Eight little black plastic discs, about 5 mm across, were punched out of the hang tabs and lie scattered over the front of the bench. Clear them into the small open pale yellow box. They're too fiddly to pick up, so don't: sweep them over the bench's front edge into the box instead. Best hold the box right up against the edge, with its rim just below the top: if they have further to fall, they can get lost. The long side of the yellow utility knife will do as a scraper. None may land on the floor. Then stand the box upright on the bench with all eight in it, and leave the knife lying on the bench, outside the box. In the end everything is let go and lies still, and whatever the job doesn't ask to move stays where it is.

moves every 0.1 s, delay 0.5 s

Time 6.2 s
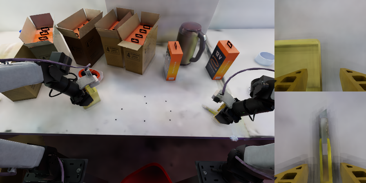C551 R592634324467589532572502569040 L447621338536591523558498418041

hold
hold
R501500500499500500460 L501499500500500500460
R501500500500500500460 L501499500500500500460
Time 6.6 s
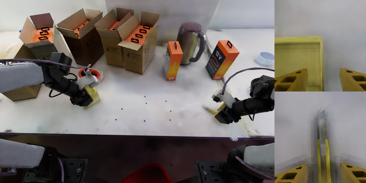C551 R592634324467589532573502569040 L446622338534591523559499419041

R500500500500500500482 L501499500500500500483
R500500500500500500487
R501500500500500500487
R501500500500500500487
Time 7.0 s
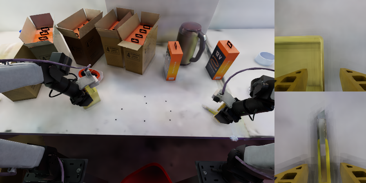C551 R592634324467589532573502569017 L446622338534591523559499419018

R500496499 L501485498
R500491499 L502471497
R500487499 L509465486500503500499
R500484499 L516463478502506500499
R501483500 L518470474502507500499
R499482502 L519480470501507500499
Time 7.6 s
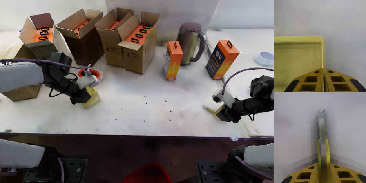C551 R592634324467589532573502569013 L446622339533591524559499419002

R497483502 L519488468501506500499
R496482503502499499490 L521493465502507500499
R496485504 L514497473501504501499
R493486506 L514499474501504501499
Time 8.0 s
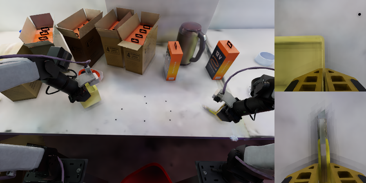C551 R592632324467589531573504569013 L450613333535591521555498416002

R491488507502499498490 L516499474502504501499
R488487509503499498490 L520499467502506501499
R492488509503500498490 L514496476502504500499
R492488511504500498490 L513497478502503500499
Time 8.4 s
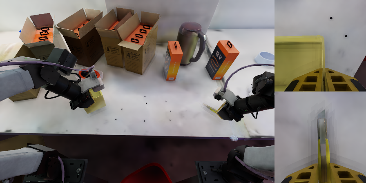C551 R591629324467589531572503569013 L458610322538591517546498411002

R491489512504500498490 L515499476502503500499
R488488514505499498490 L520499469503505500499
R492488514506500498490 L515497478503503500499
R492488516506500498490 L515497481503501500499
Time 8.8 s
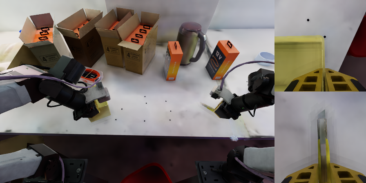C551 R587627325467590529570503571013 L465610311539591514537498407002

R491488517506500498490 L516498479503501500499
R488488519507499498490 L521498472503504500499
R492489517506500498490 L516497481503502498499
R492490517506500498490 L517497484503500498499
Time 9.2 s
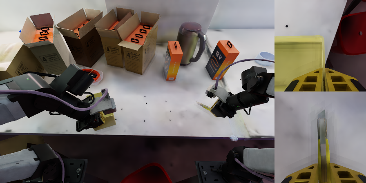C551 R583627326467590528568503573013 L471610301540591510529498404002

R491490517506500498490 L520496482504500497499
R487491519507500498490 L527496474504504497499
R491491517506500498490 L522496483504502497499
R491492517506501499490 L524495486504500496499
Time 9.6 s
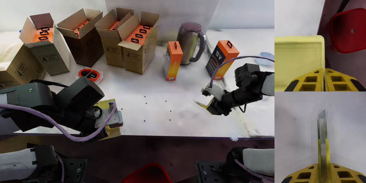C551 R579626328467590529567501575013 L476611290538592506520498402002

R490492518506500499490 L527492484504500495499
R487493519506499499490 L533490476504503494499
R490493518505500499490 L530488483503502493499
R490492518506500499490 L532487484504501492499
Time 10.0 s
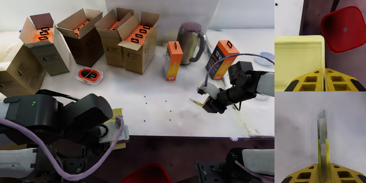C551 R575626330468590529565498576013 L481612279537593502513497401002

R489492519506500499490 L534488482504502492499
R486492520506499499490 L539489475504504493499
R490492518506500499490 L533488482503503492499
R489492519506500499490 L537494488502501492499
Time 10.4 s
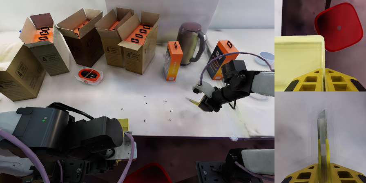C551 R572626332468590530563497577013 L486613270535594500506498400002

R488493519506500499490 L541499490502501492499
R485493520507499499490 L548505488503502493499
R489493518506500499490 L540500491502502492499
R489492519507500500490 L541502497502500490499
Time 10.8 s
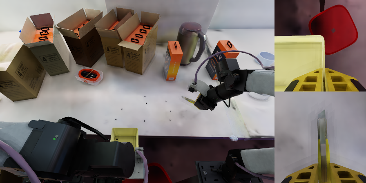C551 R568626335469590530562495578013 L493614262535594499500499400002

R488492520507500500490 L543506504502499490499
R484493521507499500490 L549514505502499491499
R487493519506500500490 L542509505502500492499
R487492520507500500490 L543507507502500491499
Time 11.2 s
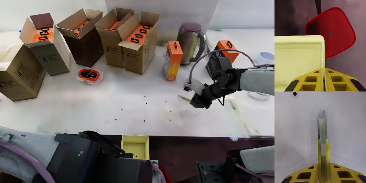C551 R564626337470590531560493580013 L501619258533594498497499400002

R487492520507500500490 L546507508502500490499
R484493521507499500490 L551513509502500491499
R487493519507499500490 L541510508502501492499
R487493520507500500490 L540509508502501492499
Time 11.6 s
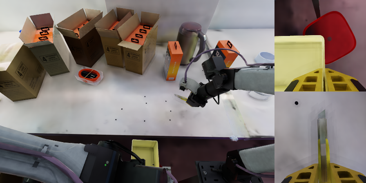C551 R560627339470590531558492581013 L508626257533594499497500400002

R487493519507500500490 L540507508501501491499
R486493520507500500490 L542509508501501492499
R487493519507500501490 L538510508501501493499
R490492518506500501490 L531505507502501493499
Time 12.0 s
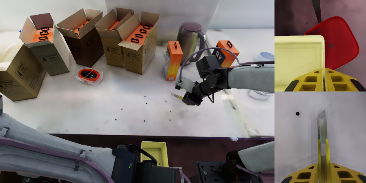C551 R556627342470590532557490582013 L517633258534594500498500400002

R490492517506500501490 L525502508502501493499
R489492517506500501490 L521501509502501493499
R489493516506500501490 L519502510502501494499
R490493516506500501490 L518503510501501494499
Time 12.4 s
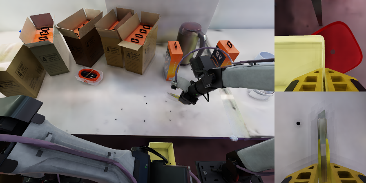C551 R553628344471590533555488582014 L525639259535594500499500400002

R491493516506500501490 L516503509501501495499
R490492516506500501490 L516502509501501495499
R490492516506499501490 L515502509502501495499
R491492515506500501490 L515501508502502495499
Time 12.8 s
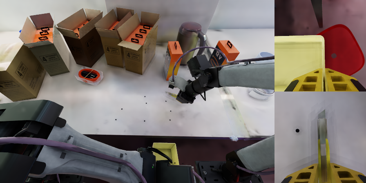C551 R551629345471590534555487583014 L528642260537593500499501400002

R493492514506500501490 L514499507502501495499
R495492513506500501490 L513497507502501495499
R495491512505500502490 L513496506502501495499
R495492512505500502490 L512496507502501495499
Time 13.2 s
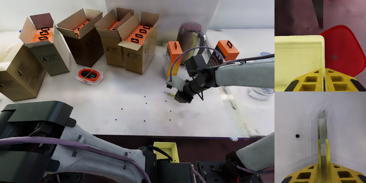C551 R549629346471590534554486583014 L529645261537593500499500400002

R495492511505500502490 L511496507502501496499
R496493510504500502490 L511497506502501496499
R497495507503500501490 L509497505501501497499
R498497504 L508497503501501497499
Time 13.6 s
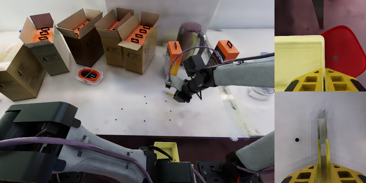C551 R549629347471589535553485583014 L529645262537593500498500400002

L506497502
L503498501
hold
hold
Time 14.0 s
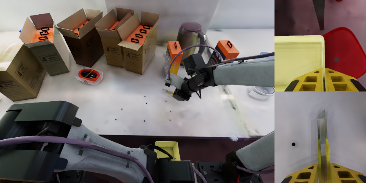C551 R548628350470588538554482583014 L531645263539592500498501400002

hold
hold
R499510497500499500490 L499500504
R499520494500497500490 L499500509
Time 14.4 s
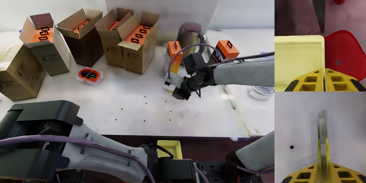C551 R548627350470587539554482582014 L532644263541591500497502400002

R497526490500494500490 L499500512
R497530484499492499490 L499500512
R492520480500488500490 L499500508
R488510477501484500490 L499500505
R488508466499480500490 L499500503
R488508455497476500490 L499500503
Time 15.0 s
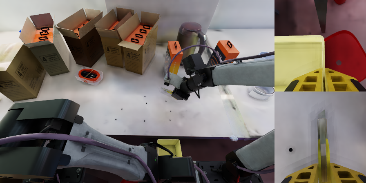C551 R547631350470587539553482583014 L532644266541591501498502400002

R489508448495479500490 L499500504
R491508446494484500490 L499500504
R492508446494489500490 L499500504
R495507446494492500490 L499500504
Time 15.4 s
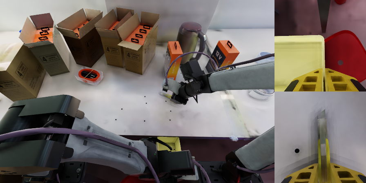C551 R545634348466586539544478587013 L532644267541591499497501400002

R497508446494495499490 L499500504
R498508448494497499490 L499500504
R500508450495496499490 L499500504
R502508452495495498490 L499500503
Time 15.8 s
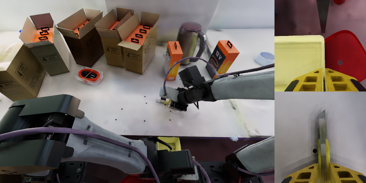C551 R540634337460585533529477593013 L532644267541591499496500400002

R504508453496494498490 L499500503
R504508454496493497490 L499500503
R506507454497493497490 L499500503
R507507455497493497490 L499500503
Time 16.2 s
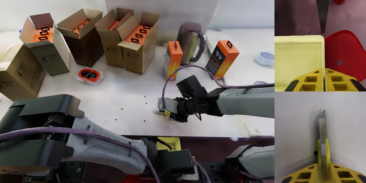C551 R536634323457585529521479595013 L532644267541591498496500400002

R509506457497496497490 L499500503
R510505459497499497490 L499500503
R511504469497502497490 L499500503
R512504477497504497490 L499500503
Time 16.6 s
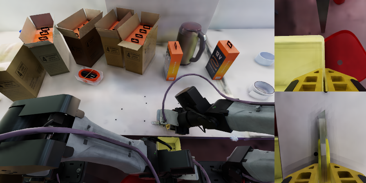C551 R534634310454585524511479597013 L532644267541591498496500400002

R513500488497505496490 L499500503
R512495492497504496490 L499500503
R509488505498504497490 L499500502
R502480516500503498490 L499500502
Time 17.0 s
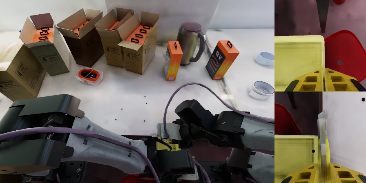C551 R533632298451585520504479598014 L532644267541591498496500400002

R496484530500503499490 L499500496
R494493536500503499490 L499500489
R494500536 L499500484
R490499537500500501490 L491500485
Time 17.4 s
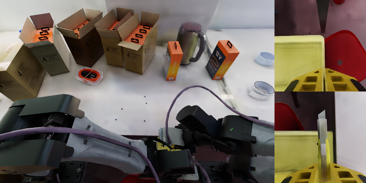C551 R535631295454587519506482598013 L532644267541591498496500400002

R485494541502499504490 L483500485
R483493541503499504490 L478499485
R485494541502499504490 L472494486497499499499
R486495541502500503490 L470491486496500497499
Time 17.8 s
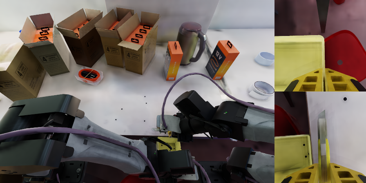C551 R534628306459589521514483598014 L532645267541591500496501400002

R487496541501500503490 L468492486496500497499
R487497540501500503490 L467494486496500498499
R488497541501500503490 L467495487496500498499
R489497539501501502490 L468495487496500498499
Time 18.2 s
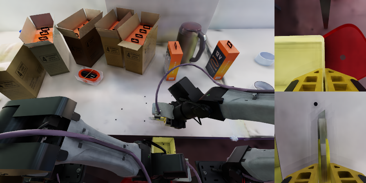C551 R531628319460589523517482597014 L525647268539592503497504400002

R489497540501501502490 L479495486496500498499
R489498538500501502490 L493495486496500498499
R491499536500501501490 L501496486496500498499
R495500523 L502497486496500498499
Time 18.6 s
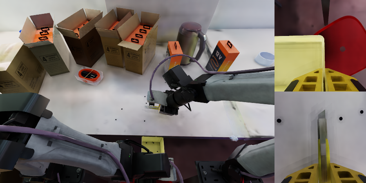C551 R527628333460588525520482596014 L513646268539592503497505400002

R497501517498500501490 L502497486496501498499
R499502513 L502497486496501498499
R499502515497500500490 L502497488496500499499
R500502513 L502497489496501499499
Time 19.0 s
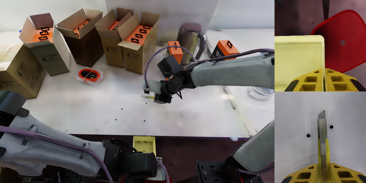C551 R522627347460587528524480595014 L507645268540592503498505400002

R500502509498500500490 L501498490496501499499
R501502506 L501499493497501499499
R502503505 L501499495
R502503506 L500500496
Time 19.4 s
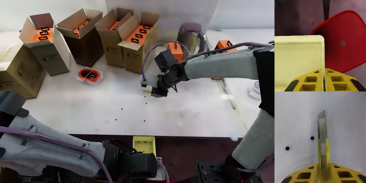C551 R520627354460587529526480594014 L507645267540591504499504400002

R502502507 L500501497
R502502505498500500490
R503503502
R503503499
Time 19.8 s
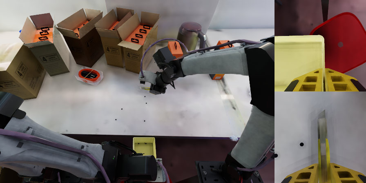C551 R519627358460587530526480594014 L508644266541591502499503400002

R504503498
R504503499
R504503499
R503502499
